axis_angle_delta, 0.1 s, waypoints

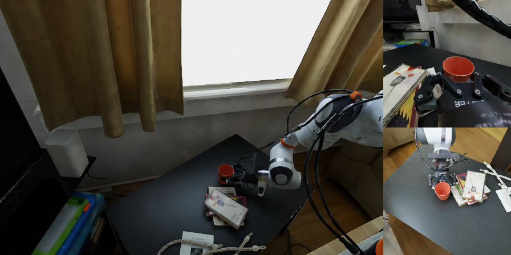R 589 -10 52, 61 73 -30, 76 -65 -2, 71. Camera 30 433 872, 72 -32 -62, -36 -93 6

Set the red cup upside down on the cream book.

position: 0.3 -0.2 -0.5; rotation: 0.18 -0.95 -0.25 1.5; gripper: 3.4
